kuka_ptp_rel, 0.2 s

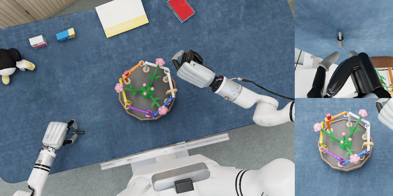R joints 28 -69 20 -109 -105 55 273, 413 -142 296, 76 -6 -64, 23 96 18, 21, tips -20 102 114, -37 122 138, -30 83 79, -44 83 63, -60 81 54. L joints -6 -80 -4 -60 119 63 -23, 249 356 40, -15 -70 -70, 97 -23 2, 22, tips 17 98 119, 42 119 139, 32 81 77, 43 81 61, 56 86 48. Camera 225 42 1008, 10 -2 -99, -24 -97 0

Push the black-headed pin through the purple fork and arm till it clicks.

R: GRIP(27.9)
L: PTP_REL {A1 0.07, A2 0.10, A3 0.24, A4 0.56, A5 -0.16, A6 -0.31, A7 -0.44}
L: GRIP(28.2)
